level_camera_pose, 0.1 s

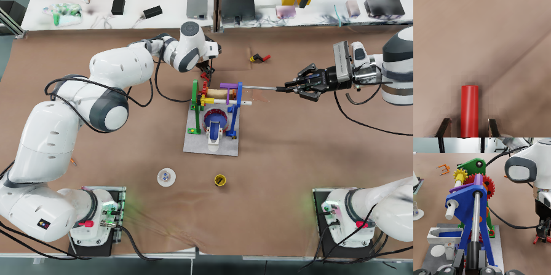R 266 609 391, -87 48 9, 8 -3 100, 16. L -30 911 684, 14 97 20, 75 3 -66, 38. Camera 930, -3 94 33, 100 3 0
R566652348413548509508497600016 L493728421514597520575503434038

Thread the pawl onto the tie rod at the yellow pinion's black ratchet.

R566652348413548509508497600000 L492728421514597520575503434034
